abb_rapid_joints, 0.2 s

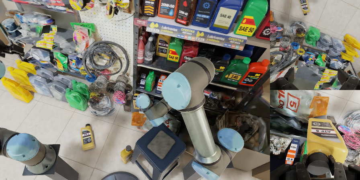R joints 131 -55 129 -192 -117 40, 405 -103 579, 61 -6 -79, 8 100 -1, 44. L joints 72 -127 113 -104 -83 -16, 372 532 1026, 49 -2 -87, -1 100 -3, 88. Camera -293 -24 1635, 59 -2 -81, -3 -100 0
T_ROB_R: MoveAbsJ [131.2,-54.5,128.9,-192.5,-116.8,39.9], vmax, fine, tool0;
T_ROB_R: g_MoveTo 44.4;
T_ROB_L: MoveAbsJ [72.3,-127.5,112.6,-104.2,-82.9,-15.8], vmax, fine, tool0;
T_ROB_L: g_MoveTo 87.5;

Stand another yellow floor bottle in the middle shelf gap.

T_ROB_R: MoveAbsJ [130.3,-56.8,131.4,-194.5,-118.9,39.8], vmax, fine, tool0;
T_ROB_R: g_MoveTo 4.4;
T_ROB_L: g_MoveTo 87.6;
